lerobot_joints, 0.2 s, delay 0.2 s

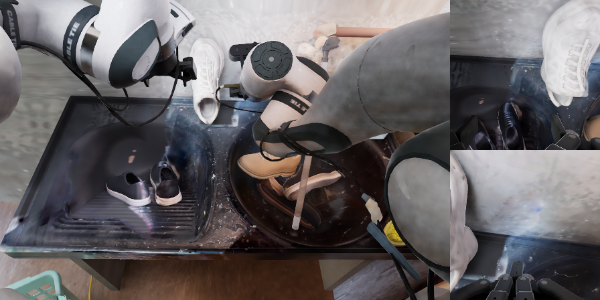R joints 34 4 -22 -132 -47 170 52, 632 -85 141, 63 -1 -78, 6 -100 6, 3. L joints -35 -13 21 -131 19 141 -29, 569 137 231, 43 3 -90, 4 -100 -1, 89. Camera -2 7 707, 61 -2 -79, -1 -100 2
{"right_j1.pos": 34.4, "right_j2.pos": 3.8, "right_j3.pos": -22.0, "right_j4.pos": -131.6, "right_j5.pos": -47.3, "right_j6.pos": 170.2, "right_j7.pos": 51.6, "right_grip.pos": 4, "left_j1.pos": -34.8, "left_j2.pos": -13.2, "left_j3.pos": 20.7, "left_j4.pos": -130.8, "left_j5.pos": 19.3, "left_j6.pos": 140.9, "left_j7.pos": -28.8, "left_grip.pos": 99}

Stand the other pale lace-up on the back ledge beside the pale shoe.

{"right_j1.pos": 31.2, "right_j2.pos": 4.3, "right_j3.pos": -17.2, "right_j4.pos": -132.7, "right_j5.pos": -28.4, "right_j6.pos": 166.3, "right_j7.pos": 13.9, "right_grip.pos": 72, "left_j1.pos": -34.8, "left_j2.pos": -13.2, "left_j3.pos": 20.7, "left_j4.pos": -130.8, "left_j5.pos": 19.3, "left_j6.pos": 140.9, "left_j7.pos": -28.8, "left_grip.pos": 100}
